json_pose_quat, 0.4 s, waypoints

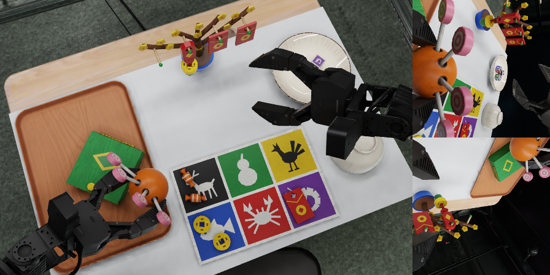R 438 -51 189, 35 83 -45, 67 11 73, 81. L 264 146 97, 55 -69 -47, -76 -65 7, 76. Camera 150 39 877, 26 0 -96, -1 -100 0
{"right": {"position": [0.438, -0.051, 0.189], "rotation": [0.056, -0.410, -0.745, -0.524], "gripper": 0.081}, "left": {"position": [0.264, 0.146, 0.097], "rotation": [0.242, 0.786, -0.340, 0.456], "gripper": 0.076}}

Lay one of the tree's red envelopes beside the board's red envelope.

{"right": {"position": [0.473, -0.055, 0.191], "rotation": [-0.033, -0.391, -0.729, -0.561], "gripper": 0.082}, "left": {"position": [0.232, 0.204, 0.086], "rotation": [0.181, 0.837, -0.285, 0.432], "gripper": 0.035}}
